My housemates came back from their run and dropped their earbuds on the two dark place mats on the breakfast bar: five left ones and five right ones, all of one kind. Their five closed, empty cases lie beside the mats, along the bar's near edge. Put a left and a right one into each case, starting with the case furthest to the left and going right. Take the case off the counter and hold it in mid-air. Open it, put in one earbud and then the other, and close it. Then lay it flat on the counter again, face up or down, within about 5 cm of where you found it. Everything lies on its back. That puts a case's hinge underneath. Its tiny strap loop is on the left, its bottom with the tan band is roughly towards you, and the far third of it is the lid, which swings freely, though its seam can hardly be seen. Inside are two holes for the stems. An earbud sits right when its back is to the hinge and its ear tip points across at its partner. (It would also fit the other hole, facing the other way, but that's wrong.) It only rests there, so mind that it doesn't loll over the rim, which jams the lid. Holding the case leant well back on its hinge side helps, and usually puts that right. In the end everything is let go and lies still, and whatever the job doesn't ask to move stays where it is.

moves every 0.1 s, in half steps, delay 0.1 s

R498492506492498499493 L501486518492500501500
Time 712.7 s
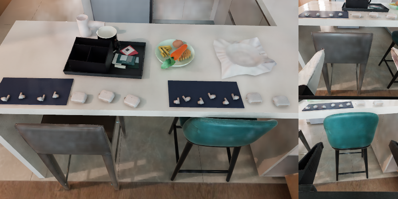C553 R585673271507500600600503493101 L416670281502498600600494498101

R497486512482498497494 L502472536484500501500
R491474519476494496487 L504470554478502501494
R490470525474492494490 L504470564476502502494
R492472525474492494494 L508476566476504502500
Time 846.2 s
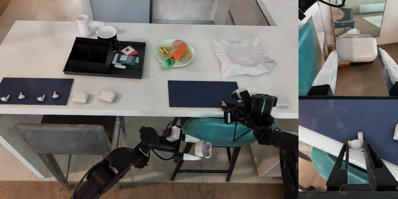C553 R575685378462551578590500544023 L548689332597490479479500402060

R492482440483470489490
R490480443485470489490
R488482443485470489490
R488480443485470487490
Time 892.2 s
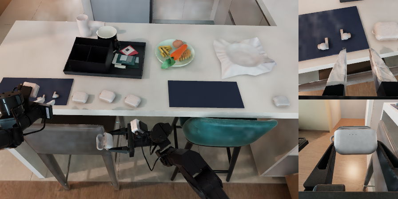C553 R463685338402490484484500599060 L405674376513545589599500485034

L493518518506486500500
L497514514504494500500
L499514512
L499514510
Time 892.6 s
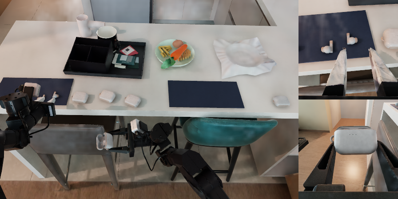C553 R463685338402490484484500599060 L404677379507541591600500492034

L499512512
L499508512
L499506512
L499502508
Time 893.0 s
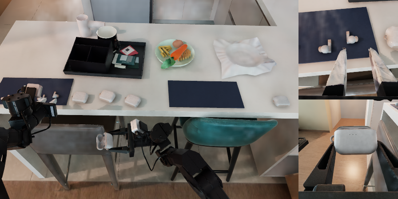C553 R463685338402490484484500599060 L404680381507542590600500492034

L498496506
L496494504
L496494502
L496496502
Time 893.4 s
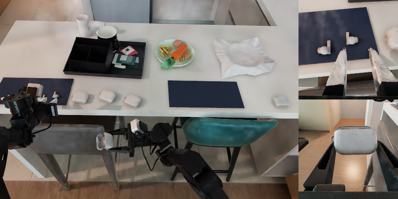C553 R463685338402490484484500599060 L404680382507542591600500492034

L496496502
L496496502
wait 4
L501506508
L501512516500498500500
L500522524
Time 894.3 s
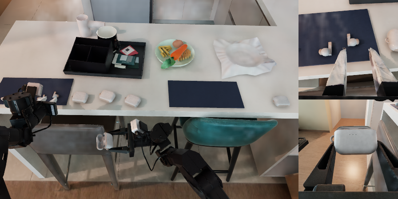C553 R463685338402490484484500599060 L404680383506541591600500493034

L502528528498498500500
L504530530
L506530530
L504528524
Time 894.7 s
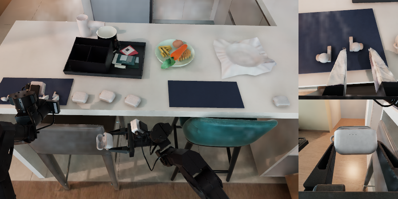C553 R463685338402490484484500599060 L404685389505542591600500495034

L503524518
L503518512
L503512508
L502506504500500500466
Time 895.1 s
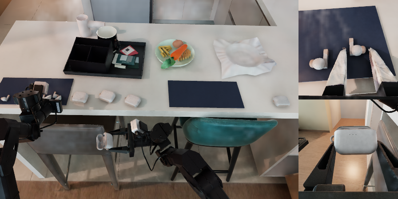C553 R463685338402490484484500599060 L404688391505541591600500495034

L504504502500500500466
L504504500500500500477
L504504500498500500477
L504504498498500500477
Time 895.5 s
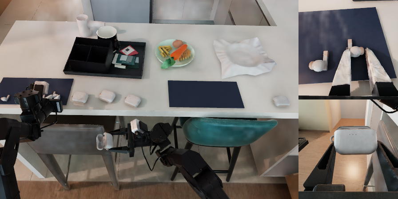C553 R463685338402490484484500599060 L404688392504541591600500495023

L504498498
L502490498
L502478500
L502468500
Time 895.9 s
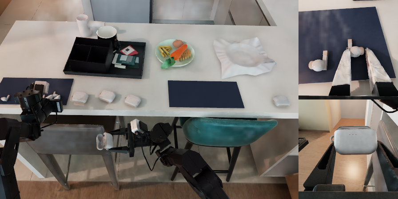C553 R463685338402490484484500599060 L404688392504542590600500495023

L502472502
L500480502
L500494500
hold
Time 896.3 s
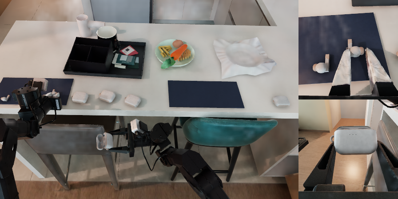C553 R463685338402490484484500599060 L404685392504542591600500495023

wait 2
L505496484496510500490
L512494465492520501490
L517488449488526501490
L516486439484530503490
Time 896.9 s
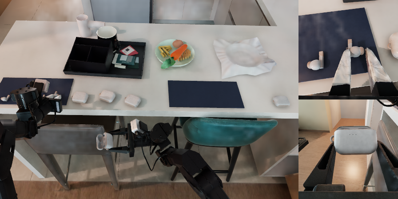C553 R463685338402490484484500599060 L407685388513546588599500485023

L522484436482532505490
L526482438484532505490
L532478444484532505490
L533474448486532505490
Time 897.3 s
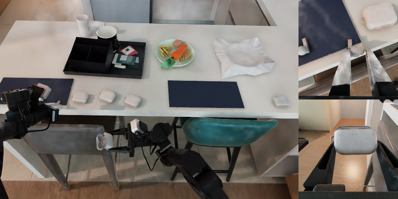C553 R463685338402490484484500599060 L413683374532559574591500459023

L537472449488534507490
L541472451487534509490
L543472455487532509490
L549470457489534509490
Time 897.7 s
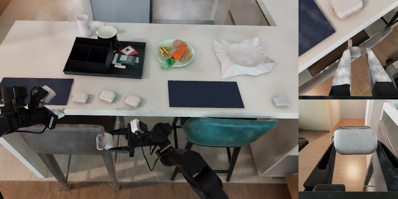C553 R463685338402490484484500599060 L419680365543567560581501442023

L551472456489534511490
L551472458489534511490
L551474460491536513490
L551476460491536513490
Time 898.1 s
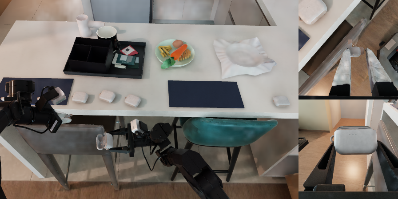C553 R463685338402490484484500599060 L429675355550576543564501424023

L553482460491534513490
L554484462491534515490
L556488462491534517490
L558492464493534517490
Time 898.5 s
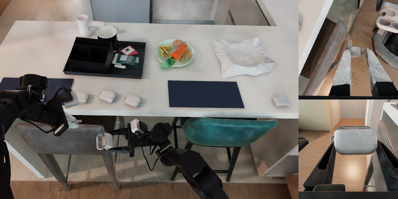C553 R463685338402490484484500599060 L439671347550583526544501410023

L537498479497522508490
L533504484497518508490
L531508484497520510490
L537506481497522510490
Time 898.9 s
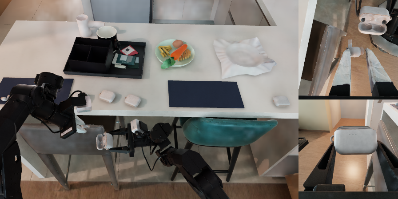C553 R463685338402490484484500599060 L448671342546588514526501404023

L525504490498514506490
L516510495498508502490
L514514497500506502490
L516516497
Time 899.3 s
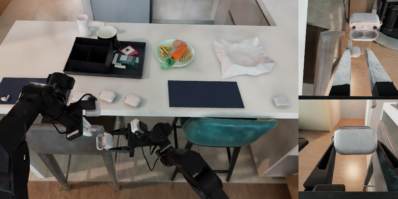C553 R463685338402490484484500599060 L452672340545589510520501402023

L516514495498504502490
L512512495498504502490
L512512497498504502490
L512514497498504504490
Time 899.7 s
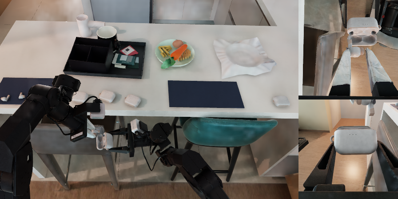C553 R463685338402490484484500599060 L454674340544589509517501401023

L510514497
L506508498
L500504498
hold
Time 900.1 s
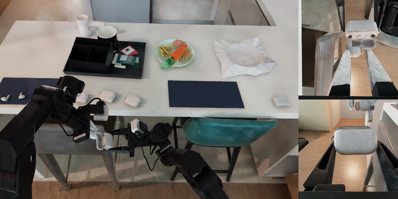C553 R463685338402490484484500599060 L456675339543590508515501401023

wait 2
L502514500500500498490
L504524500
L508522497
L512516499
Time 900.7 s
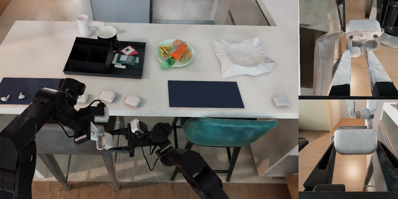C553 R463685338402490484484500599060 L456679340543590508516501401023

L510510503
L505512508
L506510506498500502490
L510510503496500506490
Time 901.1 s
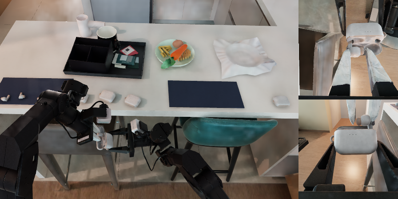C553 R463685338402490484484500599060 L458680340543590508516501401023

L514506501497500512490
L516502501497502516490
L516502499497502516490
L512500501499502508490
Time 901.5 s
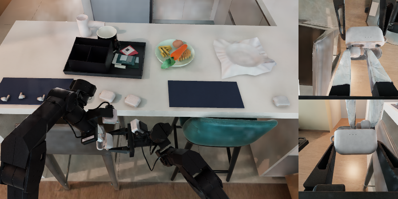C553 R463685338402490484484500599060 L460682340534594505516500401023

L506500502
hold
hold
hold
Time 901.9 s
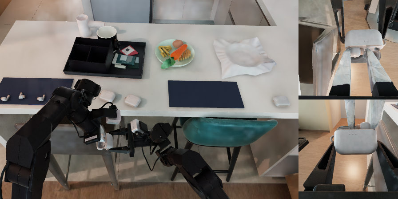C553 R463685338402490484484500599060 L461682340533594505515500401023

L500500502500500500514
L500500502500500500507
hold
hold
hold
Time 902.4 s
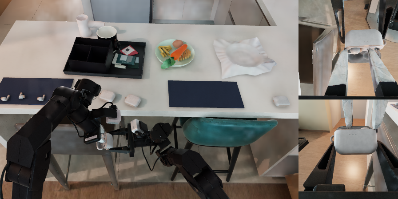C553 R463685338402490484484500599060 L461682340532594505515500401030

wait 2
L494494498
L490488499
L476480506502494496500
L465474514502488494500
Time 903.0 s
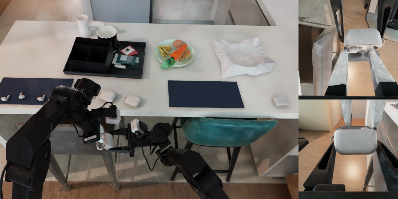C553 R463685338402490484484500599060 L460681340533594505516500401030

L447476522503476488500
L442476528507468482500
L434484527507464482500
L432488527507466482500
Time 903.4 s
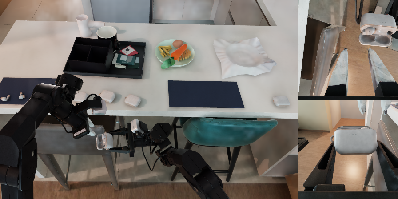C553 R463685338402490484484500599060 L451677345539591513531500405030

L434490525509466481500
L432492525509464483500
L433494523511464483504
L434494525513464483500
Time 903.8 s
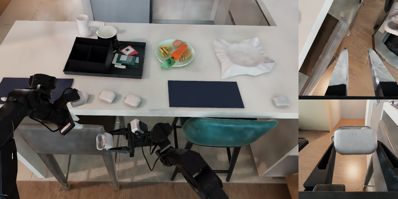C553 R463685338402490484484500599060 L438676351545584529553500415030

L433496523513466485500
L434496525513466485500
L434498525515464485500
L432500525515464487500
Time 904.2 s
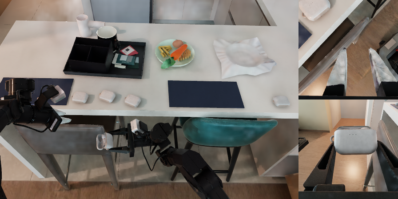C553 R463685338402490484484500599060 L425675358545575548573500431033

L433502523515466489500
L436500524517466491500
L436502524517466491500
L436502524517466491500
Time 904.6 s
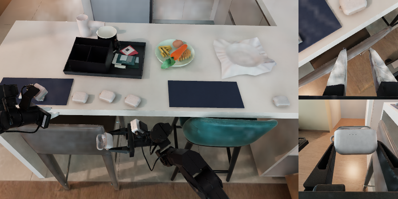C553 R463685338402490484484500599060 L411675365536564568588500453033

L434506527518464493500
L436508528518464495500
L438510532518466497500
L444514532516468497500
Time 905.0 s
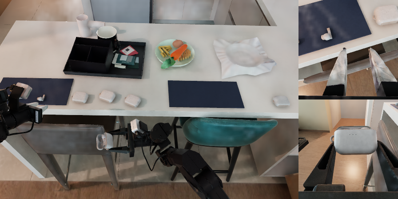C553 R463685338402490484484500599060 L400674371522553582597500474033

L465514518510480497500
L477516518508484499500
L478514524510482499500
L482516523508482499500
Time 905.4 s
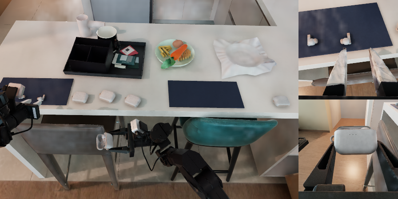C553 R463685338402490484484500599060 L392675376509545589599501490033

L485520519506486500500
L497512510504494500500
L500514506
L503514508
